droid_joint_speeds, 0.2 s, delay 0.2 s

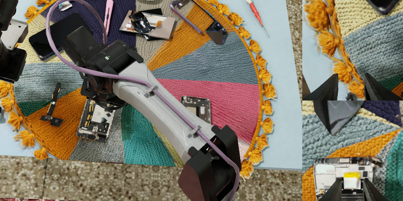R joints 40 126 121 -75 12 54, 379 -41 23, 26 -6 -96, -27 -96 -1, 24. L joints -18 117 117 -79 -1 -1, 411 179 63, 18 -5 -98, -28 -96 -1, 29. Camera -1 -1 861, 39 -15 -91, -6 -99 14

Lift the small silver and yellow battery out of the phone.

[0.01, -0.01, -0.02, 0.02, 0.00, -0.01, 0.86, 0.00, 0.00, 0.00, 0.00, 0.00, 0.00, 0.68]
